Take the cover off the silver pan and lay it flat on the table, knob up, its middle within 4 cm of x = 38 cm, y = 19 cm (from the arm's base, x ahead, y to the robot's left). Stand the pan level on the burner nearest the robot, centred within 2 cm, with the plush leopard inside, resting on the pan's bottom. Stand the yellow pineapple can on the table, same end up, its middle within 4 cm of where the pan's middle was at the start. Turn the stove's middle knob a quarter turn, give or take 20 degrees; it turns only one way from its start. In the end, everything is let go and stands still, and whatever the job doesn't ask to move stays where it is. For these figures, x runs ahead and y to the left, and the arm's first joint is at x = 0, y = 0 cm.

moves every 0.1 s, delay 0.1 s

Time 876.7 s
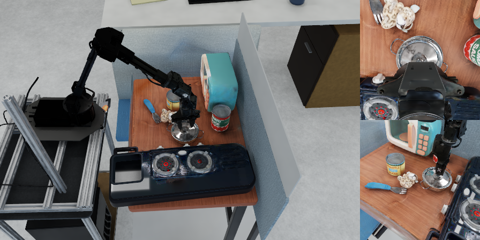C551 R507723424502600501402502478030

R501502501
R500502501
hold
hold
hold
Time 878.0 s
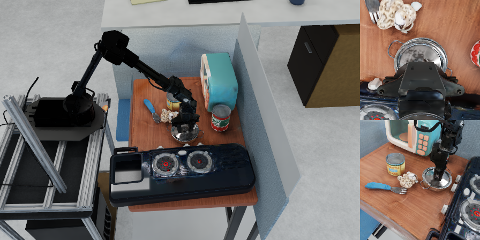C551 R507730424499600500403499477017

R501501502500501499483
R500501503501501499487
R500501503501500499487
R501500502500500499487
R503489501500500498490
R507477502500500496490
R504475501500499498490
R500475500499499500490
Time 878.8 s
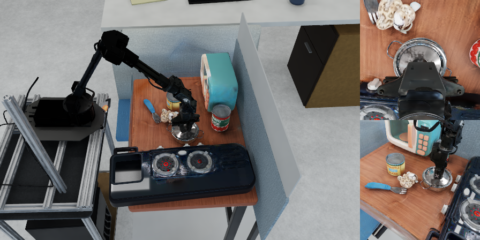C551 R507727424500600500403500477013

R499484500
R502491500
R501495500
R501496500
R501496500
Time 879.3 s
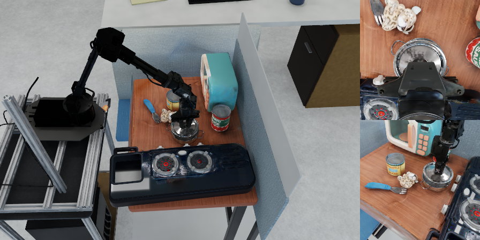C551 R507724424500600501403500478013

R500496500
R500496500
R500498500
hold
hold
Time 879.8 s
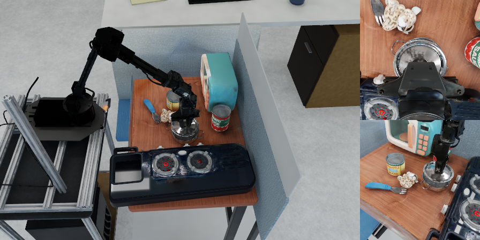C551 R507723424500600501403500477013

hold
R502484501500499499490
R503469502500499497490
R502456507500499496490
R498451513500499497490
R493462523500498499490
R490475530500498500490
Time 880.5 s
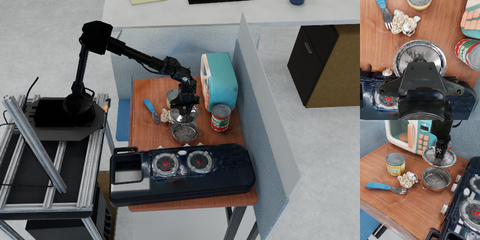C551 R506705429502600501403502477013

R489485529500497502490
R490494532500497501490
R491501536
R491504539
R494504540500497500490
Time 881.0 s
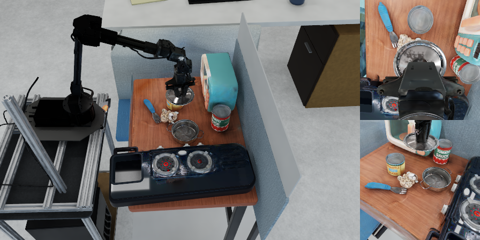C551 R502702445499600501403500477013

R497504540500497501490
R498505539
R501505539
R503506540
R503506538499499501490
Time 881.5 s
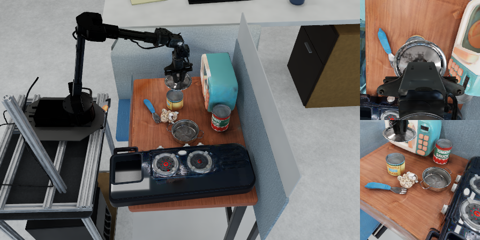C551 R502702462501600502403501476013

R504509537
R506511538499499502490
R505511532
R504522525
R505532521499500501490
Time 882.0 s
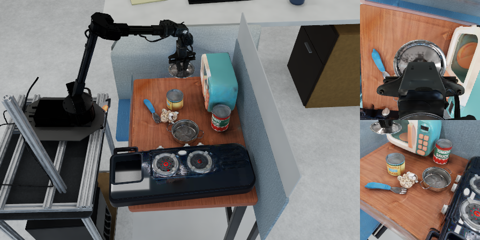C551 R505705478499600501403499476013

R503526513
R501530507
R500535505500500501490
R500537504
R500537503
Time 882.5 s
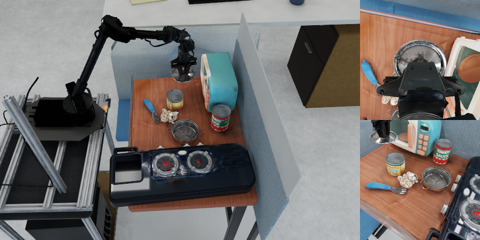C551 R506718482499600500403499477013

R499535503
R498530501
R498522501
R499518500
R500517500
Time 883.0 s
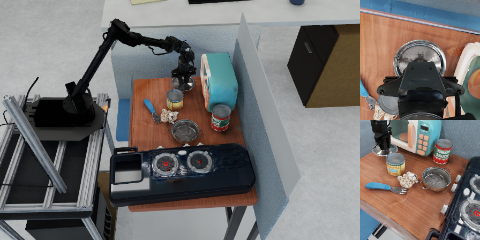C551 R506729483498600500403498477013

R499516500500501499490
R500514500
R499511499
R500510500
R500511501
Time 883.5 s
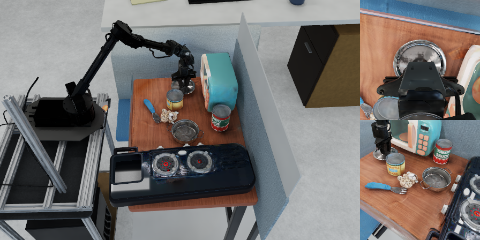C551 R506733483499600500403499478013

R501512500501500499490
R501511500
R500507500500499500515
R500505500500500500515
R500504500500500500513
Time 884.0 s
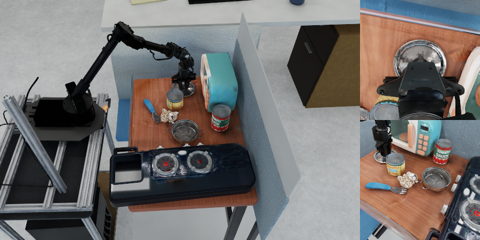C551 R507736484499600500403499478025

R499504500
R499504500
R499504499
R500503499
R500502500
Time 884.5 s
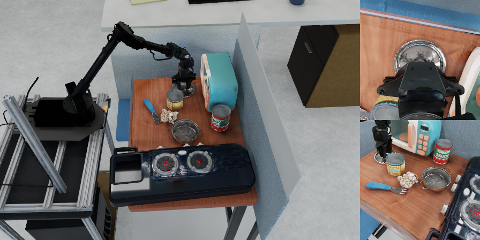C551 R507736484499600500403500478027

hold
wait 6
R501483501501500499500
R502466501501500498500
R500458493501499499500
R498453486
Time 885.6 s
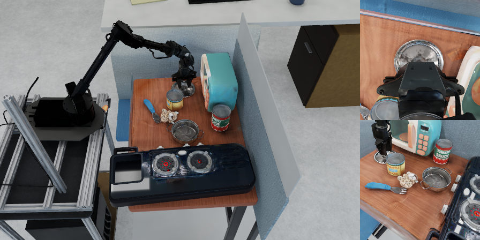C551 R507729484501600502403502477027

R489464477499496500500
R484475472499495500500
R485483473499496501500
R485490472499495501500
R482496468498494501500
